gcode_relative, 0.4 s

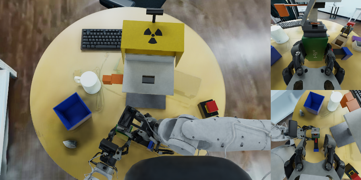R 316 55 252, 25 65 -72, 90 -43 -8, 61. L 311 89 111, 89 -45 -9, -45 -89 1, 66. Camera 182 41 1030, 33 -1 -94, -2 -100 0

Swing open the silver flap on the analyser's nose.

T1 G91 G1 X7.5 Y20.2 Z-23.0 A0.0 B0.0 C0.0 S61.7
T2 G91 G1 X0.0 Y0.0 Z0.0 A0.0 B0.0 C0.0 S29.6
